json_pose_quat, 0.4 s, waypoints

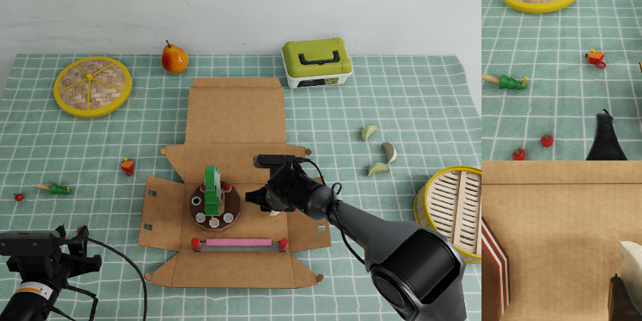R 324 -88 38, 21 0 -98, -1 -100 0, 25. L 200 298 204, 85 0 -52, 0 -100 0, 35. Camera 0 -3 851, 47 0 -88, 0 -100 0
{"right": {"position": [0.324, -0.088, 0.038], "rotation": [0.001, -0.994, 0.007, -0.106], "gripper": 0.025}, "left": {"position": [0.200, 0.298, 0.204], "rotation": [0.001, -0.872, 0.003, -0.490], "gripper": 0.035}}

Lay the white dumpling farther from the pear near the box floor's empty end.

{"right": {"position": [0.322, -0.089, 0.019], "rotation": [-0.002, -0.995, 0.003, -0.101], "gripper": 0.020}, "left": {"rotation": [0.001, -0.872, 0.003, -0.489], "gripper": 0.036}}
